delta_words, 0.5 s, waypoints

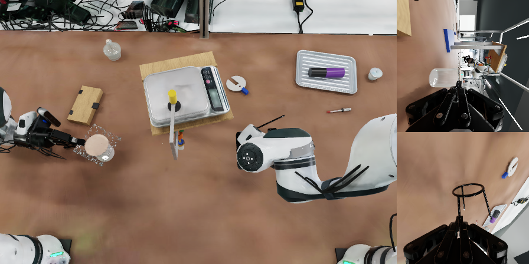R 269 914 365, 43 81 40, -6 -42 91, 6. L -427 923 386, 99 -1 -13, -1 -100 0, 2. Camera 1023, -1 91 42, 100 1 0

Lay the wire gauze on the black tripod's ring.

R left 24 up 27 near 29 tipnear 16 ccw 7 tipleft 16 close 6 L right 10 up 56 near 9 cw 2 close 2
